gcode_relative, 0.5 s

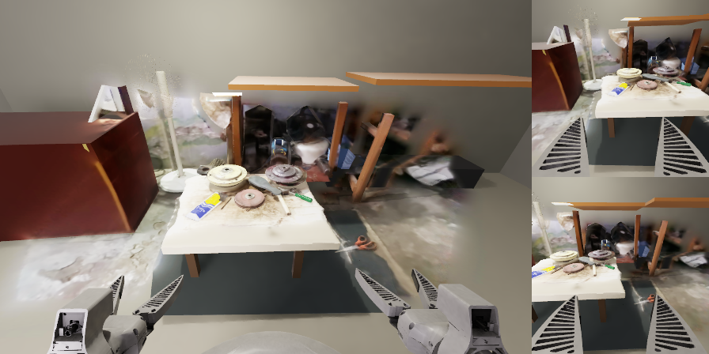R 345 -255 235, 95 1 -32, 0 -100 -1, 119. L 335 273 221, 93 3 -37, 2 -100 -2, 119. Base. Camera 37 26 664, 87 -1 -50, 0 -100 1

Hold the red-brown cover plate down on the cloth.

M100 (base) 24.8 -1.3 -0.2
